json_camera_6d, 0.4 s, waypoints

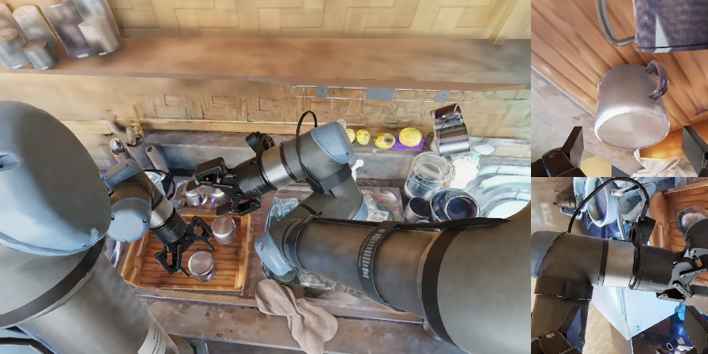R -133 49 670, -84 35 42, 55 60 59, 87. L -171 221 826, 43 74 51, 63 -65 42, 84. Camera 870, -5 -58 -82
{"right": {"position": [-0.133, 0.049, 0.670], "rotation": [0.044, -0.722, 0.691, 0.547, 0.596, 0.588], "gripper": 0.087}, "left": {"position": [-0.171, 0.221, 0.826], "rotation": [-0.647, -0.139, 0.750, 0.629, -0.653, 0.422], "gripper": 0.084}}

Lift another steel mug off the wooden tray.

{"right": {"position": [-0.130, 0.059, 0.675], "rotation": [0.043, -0.778, 0.627, 0.558, 0.539, 0.631], "gripper": 0.087}, "left": {"position": [-0.169, 0.235, 0.846], "rotation": [-0.646, -0.136, 0.751, 0.629, -0.653, 0.423], "gripper": 0.083}}
